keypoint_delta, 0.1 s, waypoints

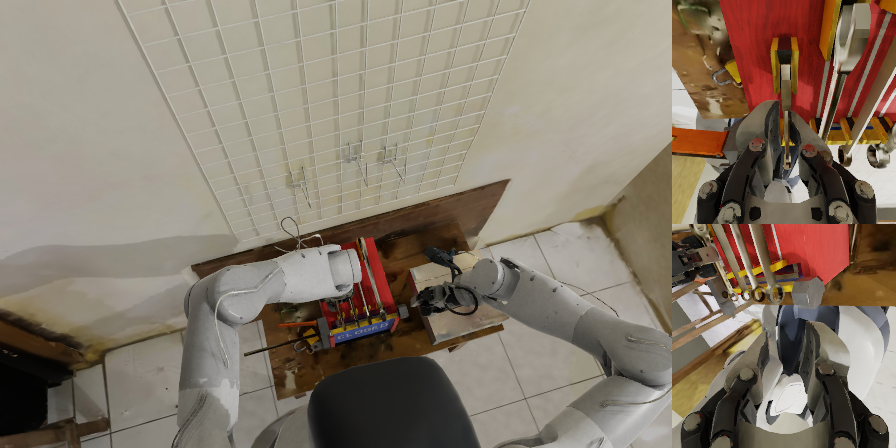R 195 1227 328, -60 80 2, 80 60 -5, 26. L -5 1301 358, 0 100 -1, 97 0 26, 6. Camera 1481, -1 91 41, 100 1 0

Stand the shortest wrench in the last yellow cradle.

R500500500504503498496498499 L499503501494500500506500504
